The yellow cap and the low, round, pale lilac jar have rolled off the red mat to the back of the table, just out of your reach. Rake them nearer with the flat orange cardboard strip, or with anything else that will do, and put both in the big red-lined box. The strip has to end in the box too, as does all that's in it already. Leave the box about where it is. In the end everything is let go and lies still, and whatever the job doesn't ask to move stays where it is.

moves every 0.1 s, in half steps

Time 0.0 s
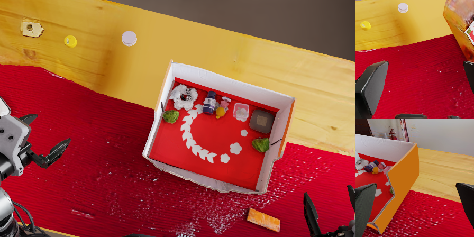C578 R575671253483528595598509515082e548679189 L440674283550558564581494442082e423673225

R495512495495490495500
R489524488490482492500
R480544480482464483494
R472558473477450476494e525468454
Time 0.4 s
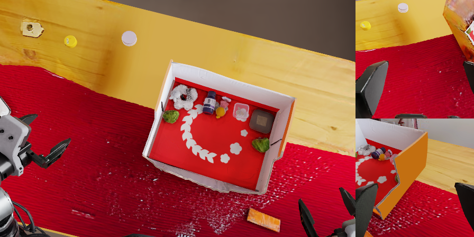C578 R573677250473537589596504528078e550677186 L440674283550558564581494442082e423673225

R469570468474440471492e531460453
R460570465474436473495
R460568465476436474493
R464572462474438471495
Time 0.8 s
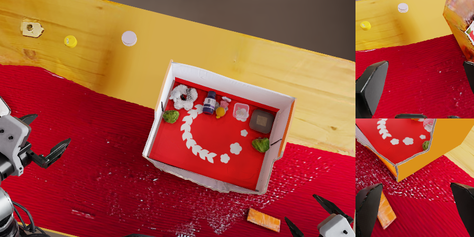C578 R566689245451557566578497562069e555671181 L440674283550558564581494442082e423673225

R469574459471438469493e533464493
R469574457471438469495e535464499
R472564463474444475494
R475556468479454478500
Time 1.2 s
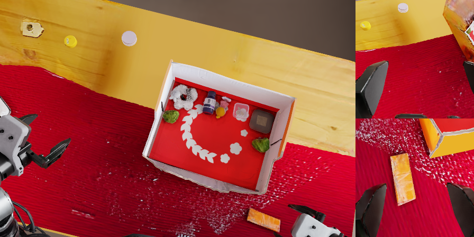C578 R559702238443575535550498587061e560666181 L440674283550558564581494442082e423673225

R485540477484466483500
R492530481487476486500e521474504
R500514492494488493500e521474502
hold
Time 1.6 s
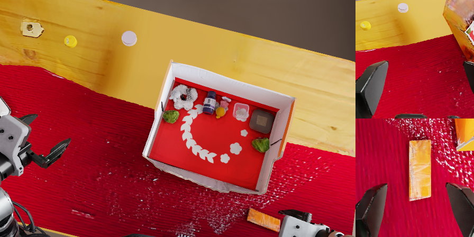C578 R558707235446582520536502593060e563663182 L440674283550558564581494442082e423673225

R497496507
R503494505
R505494505
R505494505
R505494505
R505494505
R505494505
R505494505
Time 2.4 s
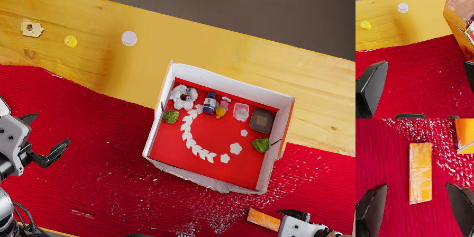C578 R557707235445581520536502593060e563663182 L440674283550558564581494442082e423673225

R505494505
R505496503
R504498501
R502498502
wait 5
R500504502500500500492
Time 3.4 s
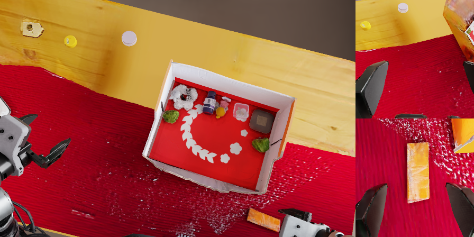C578 R558707235445581521537501593058e563663182 L440674283550558564581494442082e423673225

R498510502500498500492
R499516504
R498516500e513482505
R498518498498498498494e517476505
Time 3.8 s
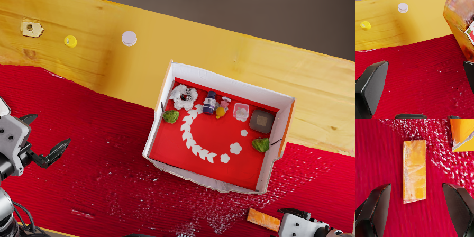C578 R558708236446582521536500593051e564662183 L440674283550558564581494442082e423673225

R493518497498498502494
R492518500
R498516498
R498516498e507488507
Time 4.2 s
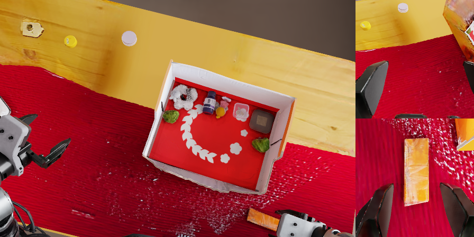C578 R558711236445581521536500593047e565661184 L440674283550558564581494442082e423673225

R500518498e510486508
R497518496
R496518499
R498514498
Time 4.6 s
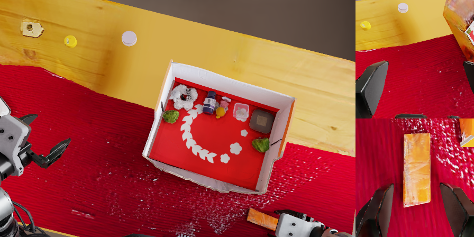C578 R557713236445581521536500593046e566659185 L440674283550558564581494442082e423673225

R498516498
R500500500500500500500
R500500500
hold
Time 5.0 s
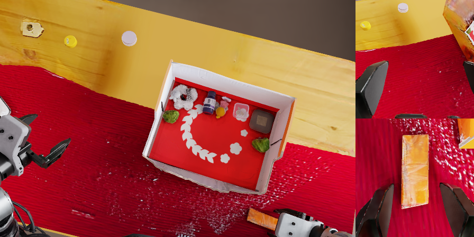C578 R557713237445581522536499593046e566660185 L440674283550558564581494442082e423673225

hold
R500502498500500500460
R500502500500500500460
R500502498500500500469
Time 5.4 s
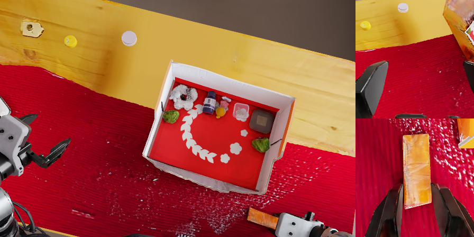C578 R557713237445581522536499593027e566660185 L440674283550558564581494442082e423673225

R500502498500500500474
R500502498500498500474
R500502500500498500474
R500494498
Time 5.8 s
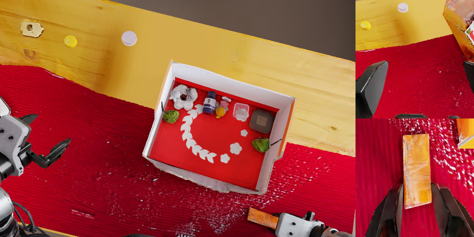C578 R558713237445580522536499593027e566660185 L440674283550558564581494442082e423673225

R500486498
R498486500
R498492502
hold
